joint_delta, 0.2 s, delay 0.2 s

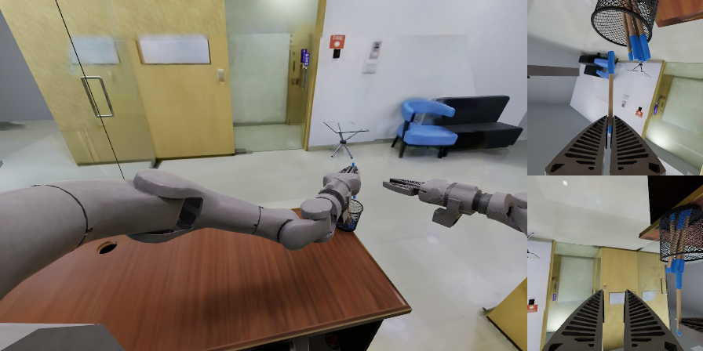R joints 3 -68 -144 -58 -68 -37 -46, 428 -445 171, 83 49 -26, -51 86 0, 34. L joints 16 4 110 -78 94 32 -42, 408 -283 238, 83 -55 -5, 52 82 -25, 7. Base. Camera -237 23 589, 86 0 -50, 0 -100 0

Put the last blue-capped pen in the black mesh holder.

R500500500500500500500502 L507493500512502503507496 B500500500
